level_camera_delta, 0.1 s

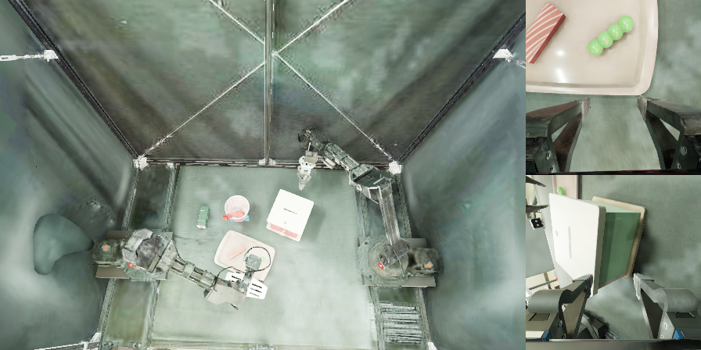R 156 1120 501, -14 71 -69, 15 71 69, 49. L -53 1192 135, 13 93 33, 94 -1 -35, 51. Camera 1237, 0 90 44, 100 0 0

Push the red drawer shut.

R500500500500500500502 L489507484499504503501
